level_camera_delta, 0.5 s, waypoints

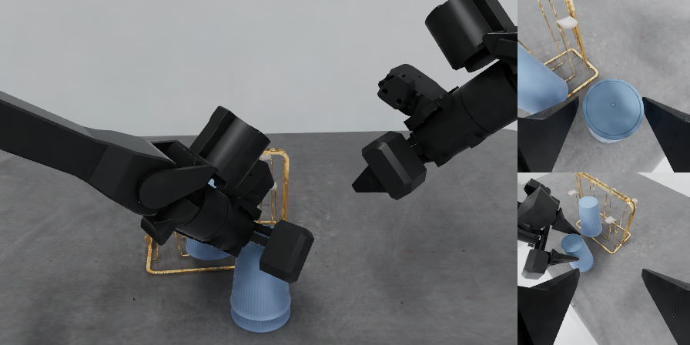R 145 270 532, -53 72 44, 65 1 76, 75. L 3 380 537, 43 69 58, 81 -1 -59, 76. Camera 491, 0 45 89, 100 0 0

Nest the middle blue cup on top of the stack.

R500500500500500500501 L487434512499493501501
